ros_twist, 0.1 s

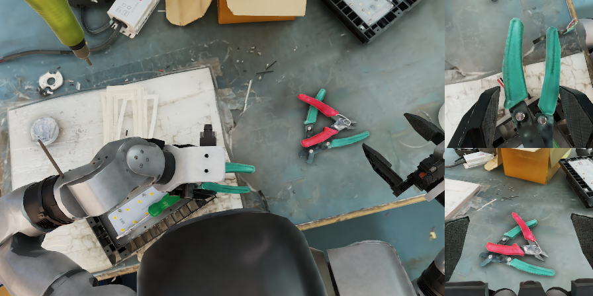R 164 -278 144, 89 37 -27, 37 -93 -5, 82. L 168 -2 93, -14 -58 -80, -97 22 1, 49. Camera 93 0 663, 20 -5 -98, -23 -97 0

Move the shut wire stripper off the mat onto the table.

right_twist: {linear: {x: 0.000, y: 0.000, z: 0.000}, angular: {x: 0.00, y: 0.00, z: 0.00}}
right_gripper: {position: 0.082}
left_twist: {linear: {x: -0.017, y: -0.103, z: -0.007}, angular: {x: -0.01, y: 0.00, z: -0.66}}
left_gripper: {position: 0.006}
